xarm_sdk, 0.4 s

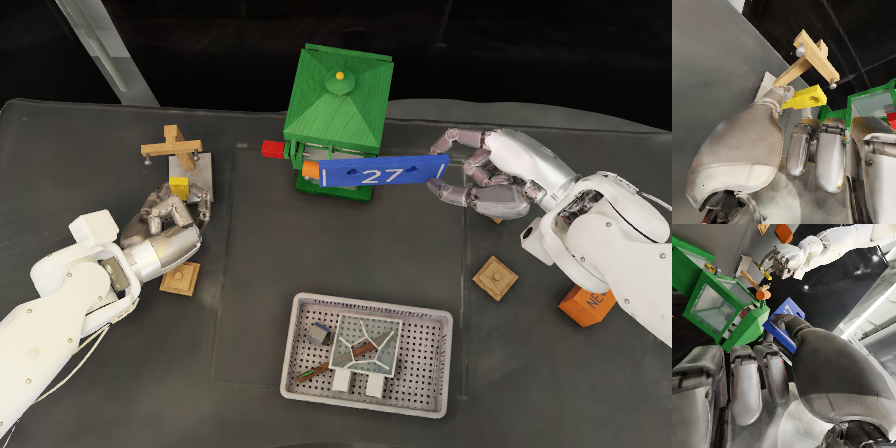R 524 -100 253, 0 88 -48, -100 1 0, 8, tips -43 -85 194, -41 -100 193, -25 -77 96, -5 -80 91, 13 -87 82. L 561 249 97, 98 0 -20, -1 -100 -5, 24, tips -44 79 195, -44 112 195, -25 77 98, -4 79 93, 14 85 83. Camera 237 13 950, 30 0 -95, 1 -100 0
right.set_servo_cartesian([524.0, -100.0, 252.8, 179.6, 61.2, -90.8])
right.set_gripper_position(73)
right.move_thumb(-42.6, -84.8, 194.1)
right.move_index(-41.4, -99.7, 193.1)
right.move_middle(-25.5, -77.4, 96.4)
right.move_ring(-5.3, -80.4, 90.7)
right.move_little(12.8, -86.6, 81.5)
left.set_servo_cartesian([560.9, 248.8, 97.1, -167.0, -78.4, -13.2])
left.set_gripper_position(215)
left.move_thumb(-44.2, 78.6, 194.7)
left.move_index(-43.7, 112.1, 195.1)
left.move_middle(-25.3, 77.1, 97.9)
left.move_ring(-4.0, 78.9, 93.2)
left.move_little(14.3, 84.8, 82.5)

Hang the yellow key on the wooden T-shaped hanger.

right.set_servo_cartesian([524.0, -99.9, 252.8, 179.6, 61.3, -90.9])
right.set_gripper_position(0)
right.move_thumb(-42.8, -84.6, 194.2)
right.move_ring(-5.2, -80.3, 90.8)
left.set_servo_cartesian([560.5, 288.1, 103.4, -205.6, -74.8, 30.5])
left.set_gripper_position(76)
left.move_thumb(-44.3, 78.3, 194.8)
left.move_index(-43.6, 111.7, 195.0)
left.move_middle(-25.3, 77.0, 98.0)
left.move_ring(-4.1, 79.0, 93.1)
